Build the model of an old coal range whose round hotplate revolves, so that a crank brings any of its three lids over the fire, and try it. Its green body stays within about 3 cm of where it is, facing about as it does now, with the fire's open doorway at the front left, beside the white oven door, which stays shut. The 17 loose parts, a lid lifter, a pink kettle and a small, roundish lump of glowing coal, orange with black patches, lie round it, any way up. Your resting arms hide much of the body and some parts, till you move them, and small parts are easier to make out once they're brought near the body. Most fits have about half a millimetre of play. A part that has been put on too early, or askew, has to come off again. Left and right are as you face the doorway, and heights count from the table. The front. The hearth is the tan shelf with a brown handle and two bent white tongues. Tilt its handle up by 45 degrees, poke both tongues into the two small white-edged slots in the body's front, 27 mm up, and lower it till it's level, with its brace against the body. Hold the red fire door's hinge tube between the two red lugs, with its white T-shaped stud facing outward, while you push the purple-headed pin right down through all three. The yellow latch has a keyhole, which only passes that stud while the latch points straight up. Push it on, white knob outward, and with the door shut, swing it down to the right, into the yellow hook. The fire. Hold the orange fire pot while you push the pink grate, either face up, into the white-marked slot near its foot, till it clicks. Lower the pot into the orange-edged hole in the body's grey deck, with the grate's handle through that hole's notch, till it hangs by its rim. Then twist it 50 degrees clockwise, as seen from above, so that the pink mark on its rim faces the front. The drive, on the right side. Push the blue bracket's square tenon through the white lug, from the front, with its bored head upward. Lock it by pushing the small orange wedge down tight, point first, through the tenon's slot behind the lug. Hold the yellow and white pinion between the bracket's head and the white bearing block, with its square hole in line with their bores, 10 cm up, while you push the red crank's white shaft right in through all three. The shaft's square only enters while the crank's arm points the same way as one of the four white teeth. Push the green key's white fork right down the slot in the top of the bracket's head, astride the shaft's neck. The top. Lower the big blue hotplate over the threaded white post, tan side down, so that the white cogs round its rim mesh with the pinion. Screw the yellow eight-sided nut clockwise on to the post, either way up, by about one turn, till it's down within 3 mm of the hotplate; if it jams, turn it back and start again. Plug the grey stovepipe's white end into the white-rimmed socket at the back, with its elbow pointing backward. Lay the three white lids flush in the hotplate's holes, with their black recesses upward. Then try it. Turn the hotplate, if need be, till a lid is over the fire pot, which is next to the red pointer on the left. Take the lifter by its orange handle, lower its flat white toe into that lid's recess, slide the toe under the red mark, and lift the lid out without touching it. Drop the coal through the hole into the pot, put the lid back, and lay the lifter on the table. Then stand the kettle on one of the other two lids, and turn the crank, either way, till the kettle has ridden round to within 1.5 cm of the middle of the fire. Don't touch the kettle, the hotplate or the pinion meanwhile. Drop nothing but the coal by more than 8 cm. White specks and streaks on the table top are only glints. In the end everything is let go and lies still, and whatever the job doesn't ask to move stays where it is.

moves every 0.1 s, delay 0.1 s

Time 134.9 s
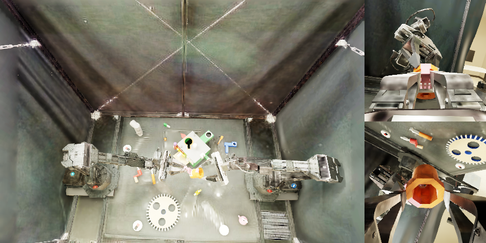C563 R520748308415552492469463588049 L504744311597482485518519596012

hold
hold
hold
hold
